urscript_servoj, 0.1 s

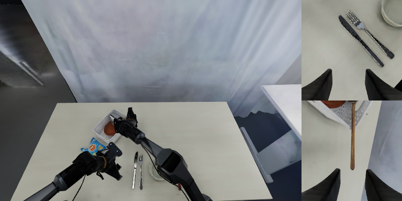R joints 50 130 -119 -38 60 -33, 455 34 177, 68 -8 -73, 73 9 67, 30. L joints -41 68 -50 -4 53 5, 189 105 187, 29 -29 -91, -71 -70 0, 39. Camera -68 -34 955, 66 -4 -75, -3 -100 3
servoj([0.8672, 2.2653, -2.0729, -0.6698, 1.0549, -0.5779]) # right
rq_move(179) # right
servoj([-0.7167, 1.1871, -0.8666, -0.0783, 0.9321, 0.0865]) # left
rq_move(154) # left

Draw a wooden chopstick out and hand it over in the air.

servoj([0.8531, 2.2781, -2.0531, -0.6835, 1.0109, -0.5700]) # right
rq_move(178) # right
servoj([-0.7165, 1.1929, -0.8696, -0.0789, 0.9350, 0.0869]) # left
rq_move(152) # left
